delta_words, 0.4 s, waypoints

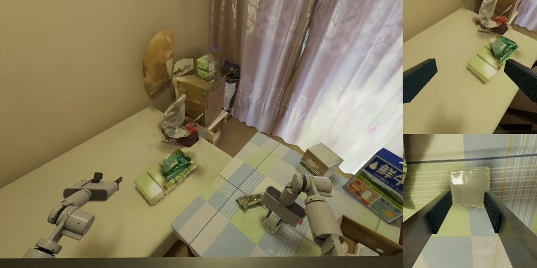R 324 894 341, 0 100 -1, 70 0 -71, 44. L -424 761 470, -2 65 76, 100 4 -1, 94. Base. Camera 948, 0 71 71, 100 0 0

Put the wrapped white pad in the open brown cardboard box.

R left 4 away 1 tipaway 0 open 4 L right 0 B500500500
